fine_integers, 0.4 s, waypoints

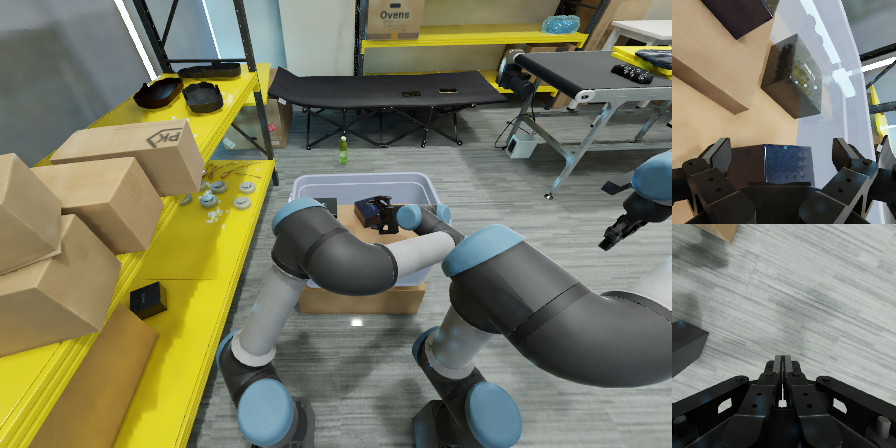R 334 -589 703, 0 0 -100, 43 -90 0, 1. L 649 -29 494, 51 72 -47, 54 15 83, 85. Camera -120 77 1240, 69 3 -72, 2 -100 -2
33392,-58880,70298,30638,6857,-1,126,64940,-2946,49424,12129,22882,15465,8493

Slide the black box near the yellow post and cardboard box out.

33385,-58893,70324,30638,6861,-2,5,68510,9939,55140,18241,22441,16761,6000
